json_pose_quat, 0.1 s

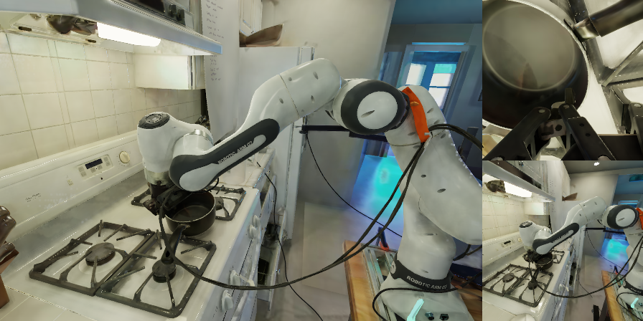R 734 78 107, 19 -34 -92, 34 90 -26, 36. Camera 322 636 520, 28 -90 -33, -95 -31 4
{"arm": {"position": [0.734, 0.078, 0.107], "rotation": [0.125, 0.156, 0.968, -0.154], "gripper": 0.036}}

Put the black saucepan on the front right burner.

{"arm": {"position": [0.736, 0.082, 0.106], "rotation": [0.120, 0.170, 0.963, -0.172]}}
